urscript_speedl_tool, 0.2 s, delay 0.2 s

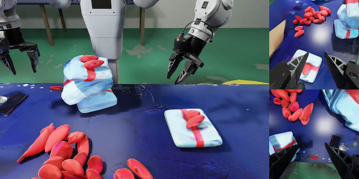R -426 365 625, 5 99 -11, -100 5 -1, 81. L 142 368 573, -43 87 -23, -42 2 91, 52. Camera 597, 0 59 81, 100 0 0

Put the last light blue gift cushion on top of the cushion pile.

speedl(in_tool([0.000, 0.000, 0.000, 0.00, 0.00, 0.00]), a=5) # right
rq_move(1) # right
speedl(in_tool([-0.096, -0.090, 0.013, 0.07, -0.01, 0.05]), a=5) # left
rq_move(91) # left
